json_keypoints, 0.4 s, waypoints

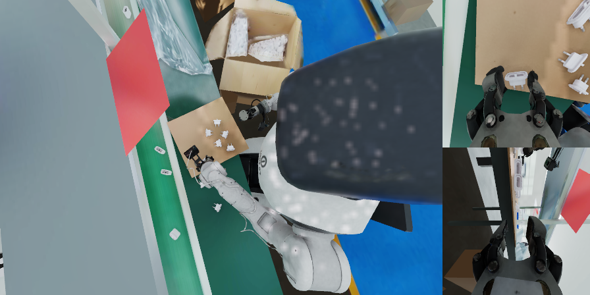R 164 -297 12, 84 54 1, 0 -1 100, 40. L 356 -22 49, 31 -30 -90, -71 -71 0, 45. Camera 246 52 1007, 2 -16 -99, -100 -9 0
{"right": {"points": [62.4, -361.8, 11.6, 163.7, -297.1, -17.7, 163.6, -297.7, 42.3]}, "left": {"points": [319.8, 13.5, 157.2, 333.4, -45.5, 48.6, 379.5, 0.8, 48.9]}}

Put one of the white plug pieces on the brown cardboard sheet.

{"right": {"points": [62.4, -361.6, 11.5, 163.8, -297.1, -17.5, 163.7, -297.6, 42.1]}, "left": {"points": [321.2, 2.8, 133.3, 327.3, -62.6, 24.4, 387.1, -3.5, 24.8]}}
